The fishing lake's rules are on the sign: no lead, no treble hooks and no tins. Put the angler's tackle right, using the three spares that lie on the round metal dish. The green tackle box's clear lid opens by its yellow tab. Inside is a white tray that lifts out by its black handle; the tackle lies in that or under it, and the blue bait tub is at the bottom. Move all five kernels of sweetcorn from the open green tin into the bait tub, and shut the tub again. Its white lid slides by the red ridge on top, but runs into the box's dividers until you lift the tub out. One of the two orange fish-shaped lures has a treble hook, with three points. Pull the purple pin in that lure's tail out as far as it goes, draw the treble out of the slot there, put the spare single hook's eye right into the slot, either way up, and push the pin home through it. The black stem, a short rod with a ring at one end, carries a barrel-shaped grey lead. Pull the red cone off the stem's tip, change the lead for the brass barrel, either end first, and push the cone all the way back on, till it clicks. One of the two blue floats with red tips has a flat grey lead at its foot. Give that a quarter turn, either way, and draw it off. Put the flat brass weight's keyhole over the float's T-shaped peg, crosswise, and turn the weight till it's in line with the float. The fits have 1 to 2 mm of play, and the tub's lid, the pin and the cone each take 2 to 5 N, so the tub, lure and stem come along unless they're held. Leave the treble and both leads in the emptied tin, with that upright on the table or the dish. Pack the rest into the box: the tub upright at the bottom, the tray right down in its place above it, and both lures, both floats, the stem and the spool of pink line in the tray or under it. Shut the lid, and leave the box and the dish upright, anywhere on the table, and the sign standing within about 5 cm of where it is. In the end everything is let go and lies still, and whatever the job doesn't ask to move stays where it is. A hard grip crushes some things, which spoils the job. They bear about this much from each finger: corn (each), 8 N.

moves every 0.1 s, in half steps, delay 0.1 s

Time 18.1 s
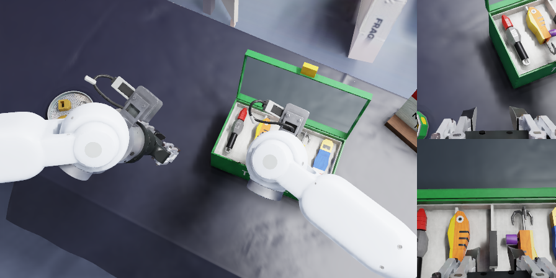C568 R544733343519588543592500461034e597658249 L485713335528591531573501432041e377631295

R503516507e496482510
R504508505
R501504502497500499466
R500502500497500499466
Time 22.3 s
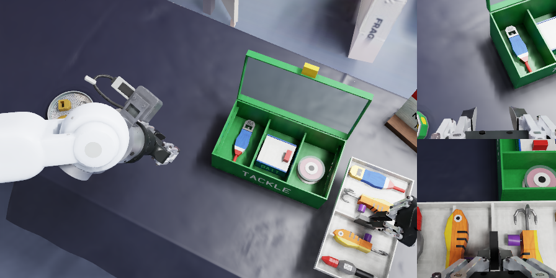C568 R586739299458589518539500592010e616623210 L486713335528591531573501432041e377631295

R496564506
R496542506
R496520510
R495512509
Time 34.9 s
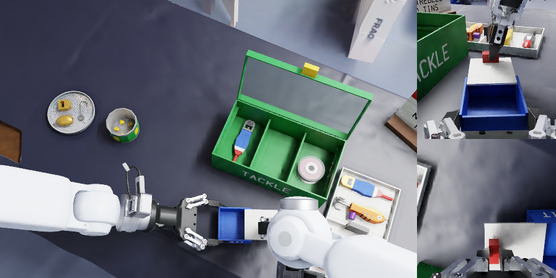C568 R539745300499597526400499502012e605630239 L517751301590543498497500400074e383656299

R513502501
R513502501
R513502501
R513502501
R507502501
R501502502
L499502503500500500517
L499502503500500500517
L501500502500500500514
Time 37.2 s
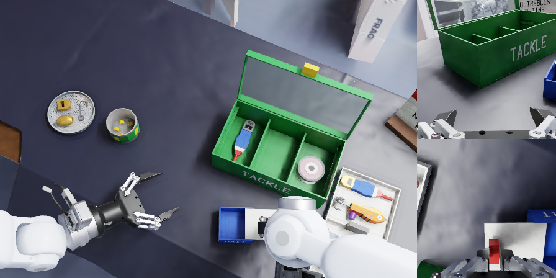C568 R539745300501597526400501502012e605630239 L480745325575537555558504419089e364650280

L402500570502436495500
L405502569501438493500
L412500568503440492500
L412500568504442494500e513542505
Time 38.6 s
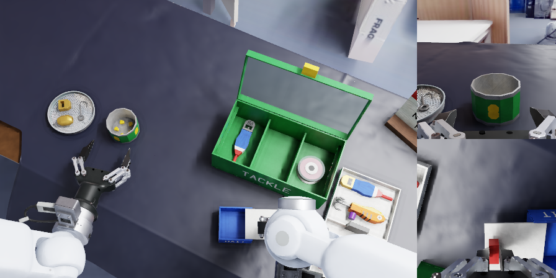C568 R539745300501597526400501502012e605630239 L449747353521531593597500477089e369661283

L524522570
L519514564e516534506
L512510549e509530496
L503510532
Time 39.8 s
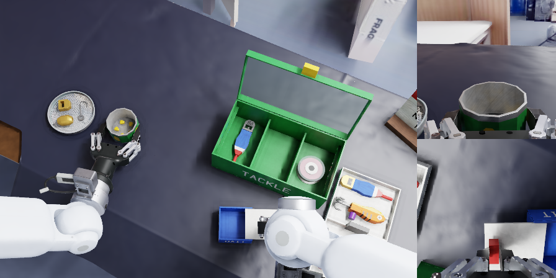C568 R539745300501597526400501502012e605630239 L453751367521529593598501478074e372668284

L499504498500500500488
hold
hold
hold
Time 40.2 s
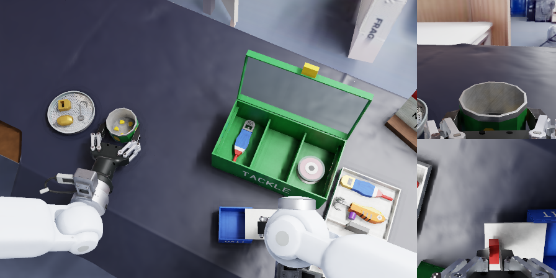C568 R539745300501597526400501502012e605630239 L453751366521529593597501478074e371667284

hold
L499482498
L499462498
L508430499502504499490
L519406498506508499490
L543406484512524502490
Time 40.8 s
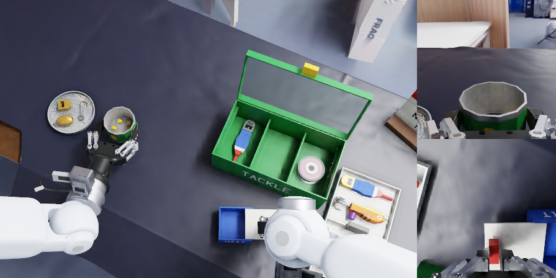C568 R539745300501597526400501502012e605630239 L455739364526529592596503472074e368661281

L565416468517538504490e470466469
L574434453520544507490e474474470
L578444447520546507490
L584458442521548508490
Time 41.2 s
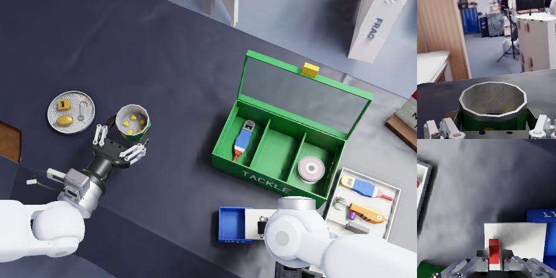C568 R539745300501597526400501502012e605630239 L471728354553519582582514444074e364656277

L587468443522548510490
L590482442520548511490
L589488444521546513490
L591494444521546513490
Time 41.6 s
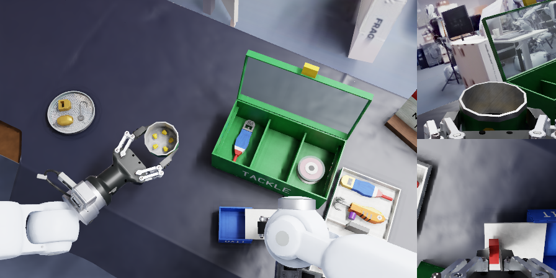C568 R539745300501597526400501502012e605630239 L487726342575516564559527424074e364656278

L593494443521546513490
L590502446522546517490e514528512
L590506446522546517490e520532516
L584518451520544516490
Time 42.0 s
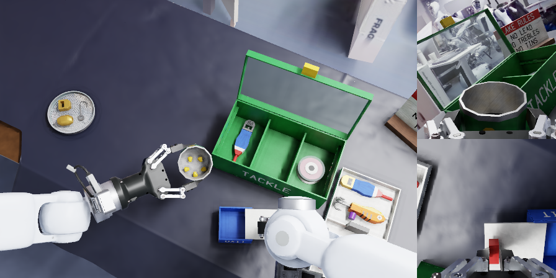C568 R539745300501597526400501502012e605630239 L506729329591519538526544414074e367661281

L583528454520544517490
L565524468519534514490
L550518479515524509490
L525508492506512504490
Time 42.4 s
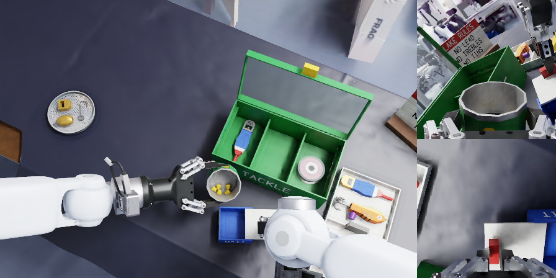C568 R539745300501597526400501502012e605630239 L519735320595526516499555416074e373666286

L510494502
L502492504
L503490503
L503490503
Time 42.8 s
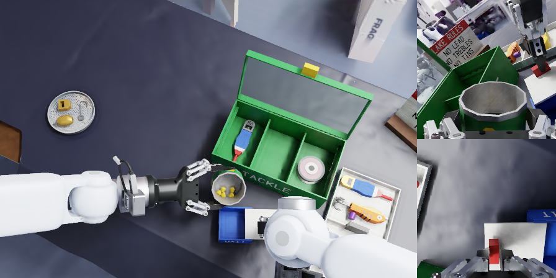C568 R539745300501597526400501502012e605630239 L520736320595527515497555417074e374667287

L503492501
L501494502
L500496500
hold
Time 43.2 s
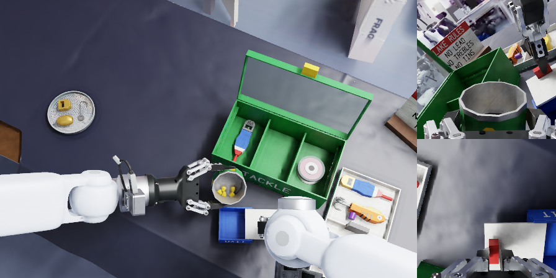C568 R539745300501597526400501502012e605630239 L520735320595526515498555417074e374667287

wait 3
L501502497514504503490
L502504495528508503490
L502508490542512506490
L504512485551514508490
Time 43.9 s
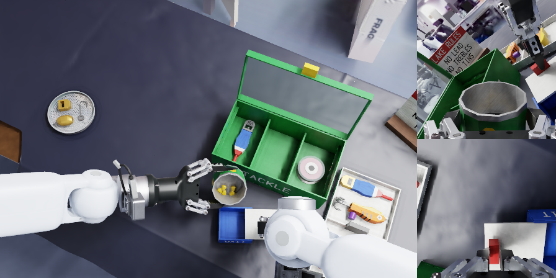C568 R539745300501597526400501502012e605630239 L520735319596526515492571430074e375667287

L504510483556514509490
L506504478556516509490
L505502476554516510490
L505500476553514508490
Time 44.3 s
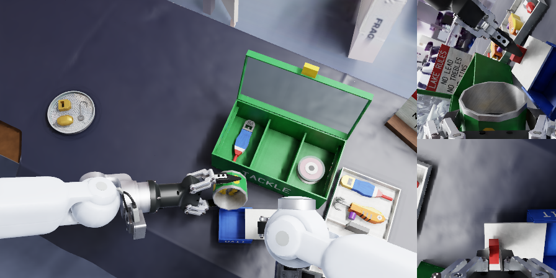C568 R539745300501597526400501502012e605630239 L521736315596526515479594472074e375668287

L505498481544512505490e497506493
L501500482533510506490e496506491
L500500489526506504490
L499500492523506503490
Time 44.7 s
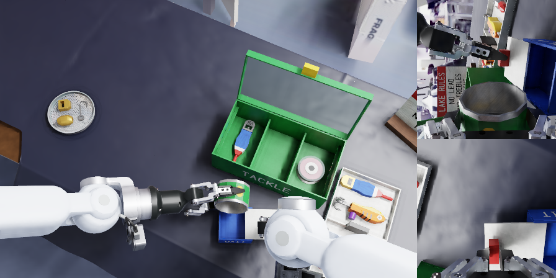C568 R539745300501597526400501502012e605630239 L522735312596525514475597497074e374668287

L501500491523506503490
L498500490524506505490
L500496489524506505490
L499498492524506505490
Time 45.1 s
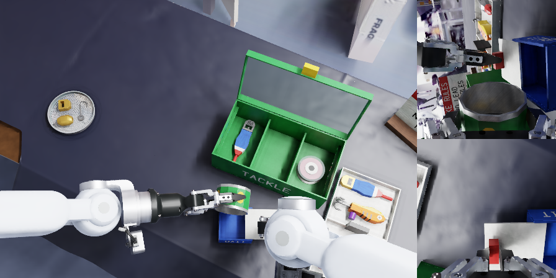C568 R539745300501597526400501502012e605630239 L522734311596526514472595514074e374668287

L501498491523506503490
L499498492525506502490
L498500490525506502490
L498500490524506505490
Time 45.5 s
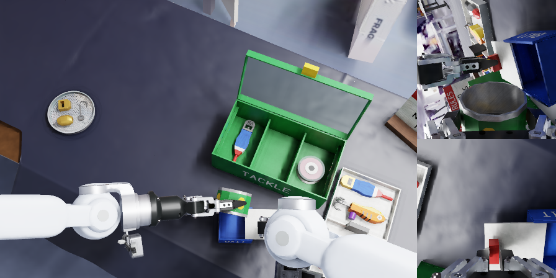C568 R539745300501597526400501502012e605630239 L522734309596525514471589534074e374667287

L498500490524506505490
L499496492523506503490
L498500490523506503490
L499500492523506503490
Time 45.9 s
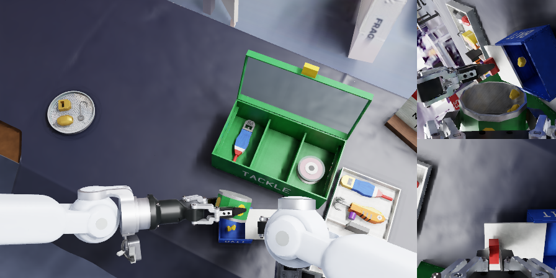C568 R539745300501597526400501502012e605630239 L522733307596525514471582549074e373666287

L497502493523506503490
L497502493523504503490
L496502495512502503490
L498500496
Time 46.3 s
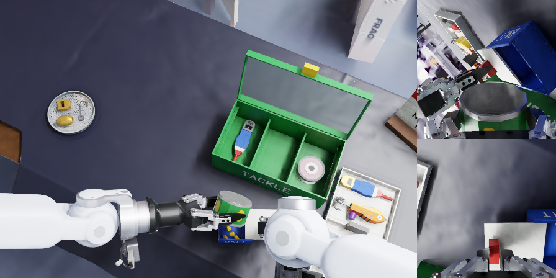C568 R539745300501597526400501502012e605630239 L521733306596525514471574561074e373665287

hold
hold
hold
hold
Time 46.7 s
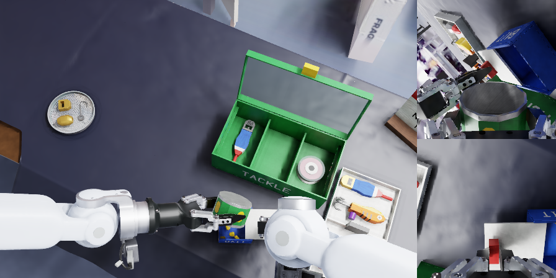C568 R539745300501597526400501502012e605630239 L521733306596525514471575560074e373665287

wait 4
L500500504488496497490
L501500508474492496490
L503500516456488495490
L504496520444486491490
L503496523439484489490
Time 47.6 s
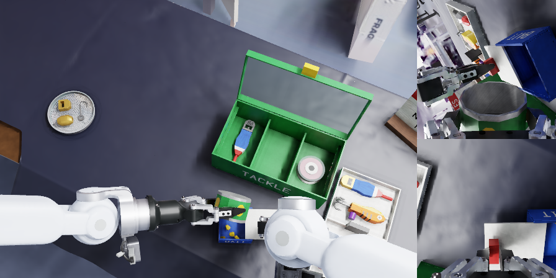C568 R539745300501597526400500502012e605630239 L521733309596526514471592528074e373665286

L500498520437484490490
L487492505437484494490
L473486494438486496490
L464484483435488495490
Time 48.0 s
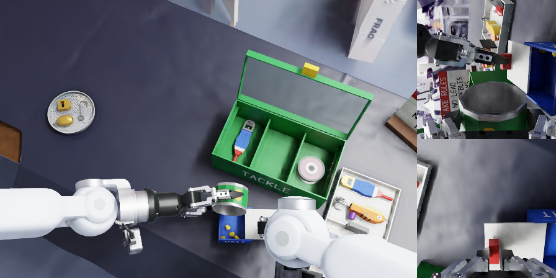C568 R539745300501597526400500502012e605630239 L518731310595528513475594479074e370663284

L463486479433488496490
L460494478434486498490e471478469
L462498477436486497490e474482470
L465510478435488495490
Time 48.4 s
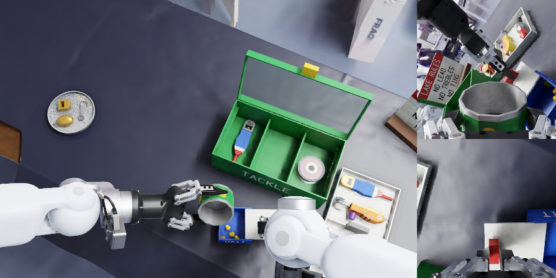C568 R539745300501597526400501502012e605630239 L511730306595531508480576439074e366659280

L467520484435488495490
L469534489434486498490
L471542488433486500490
L476544489436488499490
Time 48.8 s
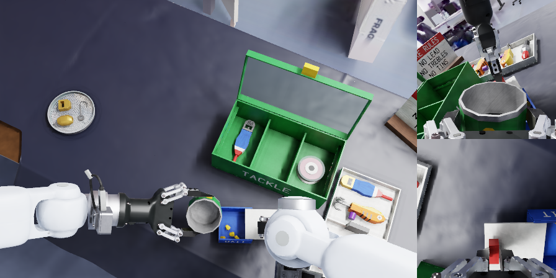C568 R539745300501597526400501502012e605630239 L505735303595531502490538408074e365658278

L479542492438488496490
L486544493452490499490
L492546497465494500490
L500546496482496499490
